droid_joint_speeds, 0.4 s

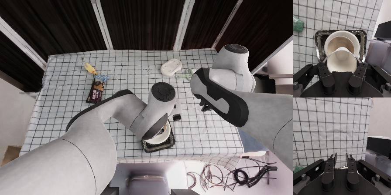R joints 2 7 -5 -125 -1 120 39, 491 -282 183, -21 0 -98, -98 -5 21, 28. L joints -17 5 -19 -134 3 138 -6, 412 -51 160, -1 1 -100, -98 -22 0, 68. Camera 226 -11 854, 41 1 -91, 2 -100 0

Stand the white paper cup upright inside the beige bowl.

[0.00, 0.00, 0.00, 0.00, 0.00, 0.00, 0.00, 0.68, 0.00, 0.18, 0.01, 0.01, 0.11, 0.16, -0.07, 0.20]
